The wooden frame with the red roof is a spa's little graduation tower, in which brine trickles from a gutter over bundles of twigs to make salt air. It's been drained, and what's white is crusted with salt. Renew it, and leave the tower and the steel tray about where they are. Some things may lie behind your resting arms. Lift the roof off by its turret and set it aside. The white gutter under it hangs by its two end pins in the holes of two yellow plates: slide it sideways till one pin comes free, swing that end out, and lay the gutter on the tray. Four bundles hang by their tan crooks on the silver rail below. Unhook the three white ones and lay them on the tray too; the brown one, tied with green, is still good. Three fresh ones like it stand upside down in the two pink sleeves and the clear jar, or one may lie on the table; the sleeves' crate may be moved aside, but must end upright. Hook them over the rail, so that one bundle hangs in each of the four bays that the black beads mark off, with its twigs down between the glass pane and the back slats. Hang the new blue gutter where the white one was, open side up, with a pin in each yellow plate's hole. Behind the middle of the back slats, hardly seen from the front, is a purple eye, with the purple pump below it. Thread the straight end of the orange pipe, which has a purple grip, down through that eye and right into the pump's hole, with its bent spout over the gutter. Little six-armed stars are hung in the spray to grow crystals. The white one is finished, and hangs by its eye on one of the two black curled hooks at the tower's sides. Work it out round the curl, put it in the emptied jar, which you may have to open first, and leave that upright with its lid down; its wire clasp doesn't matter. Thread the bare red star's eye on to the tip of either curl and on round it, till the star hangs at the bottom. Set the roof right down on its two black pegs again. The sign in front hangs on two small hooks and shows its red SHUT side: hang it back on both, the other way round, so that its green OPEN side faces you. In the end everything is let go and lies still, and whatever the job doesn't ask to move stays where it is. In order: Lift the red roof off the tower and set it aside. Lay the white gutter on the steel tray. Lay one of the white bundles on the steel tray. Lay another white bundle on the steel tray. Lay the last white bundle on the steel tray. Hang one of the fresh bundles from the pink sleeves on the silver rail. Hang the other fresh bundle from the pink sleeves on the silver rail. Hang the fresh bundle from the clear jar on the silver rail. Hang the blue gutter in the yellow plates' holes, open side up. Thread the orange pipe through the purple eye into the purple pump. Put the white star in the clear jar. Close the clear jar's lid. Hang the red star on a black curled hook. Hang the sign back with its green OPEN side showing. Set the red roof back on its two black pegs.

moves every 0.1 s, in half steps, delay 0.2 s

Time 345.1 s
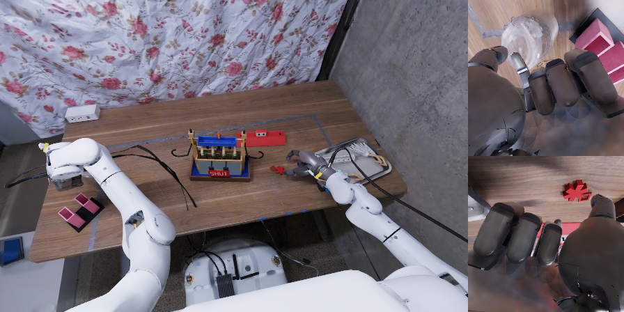C556 R557705380449585517469500405057e624645256 L363683366529577557435559453006e450644290

L513508515493504503500
L513504515495504503500
L512502513495504503500
L512504513495502503500
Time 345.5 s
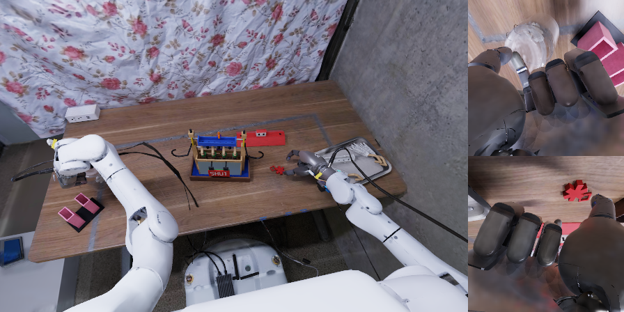C556 R557705380449585517469500405057e624645256 L365684368529580553432556452000e452643291

L512506513495502503500
L510502510
L507500506
L501498504
